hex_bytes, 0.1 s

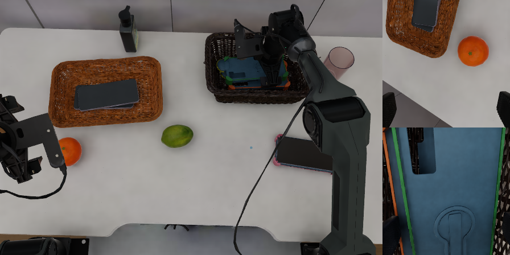R 208 851 496, -2 100 10, -8 -10 99, 99. L -323 666 231, -4 91 41, 31 40 -86, 99. Camera 907, 1 94 35, 100 -1 0

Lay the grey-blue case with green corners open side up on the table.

80080080080080080000A800800800800800800004
